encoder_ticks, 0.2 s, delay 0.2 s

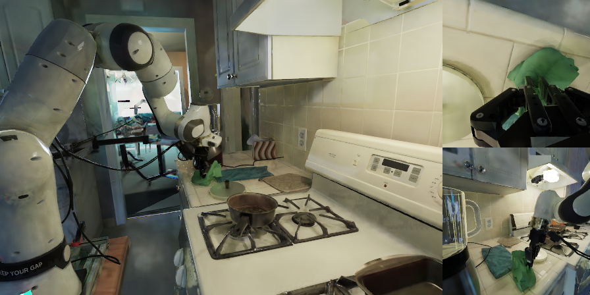R joints 29 31 18 -112 3 155 28, 453 510 50, 4 29 -95, -25 93 27, 11. Camera 288 -536 402, 24 95 -21, 97 -25 -5
2378,2397,2254,776,2080,3816,2364,11

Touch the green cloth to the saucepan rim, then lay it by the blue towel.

2382,2401,2251,776,2078,3812,2366,52
